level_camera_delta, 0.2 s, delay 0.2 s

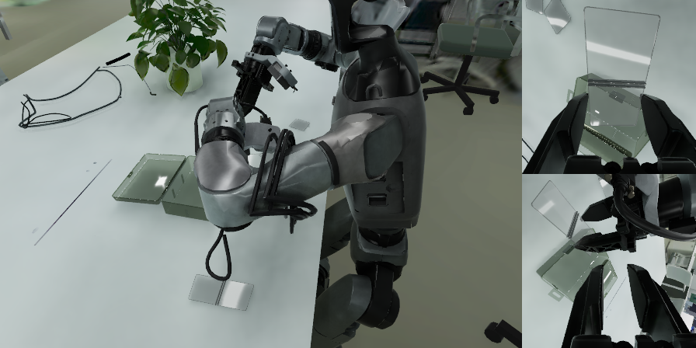R -42 346 601, -37 66 -66, -50 -74 -46, 21. L -48 444 548, 7 92 39, 8 39 -92, 50. Camera 563, 0 65 76, 100 0 0

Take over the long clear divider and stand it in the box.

R502498483518472511499 L472473492533521499490
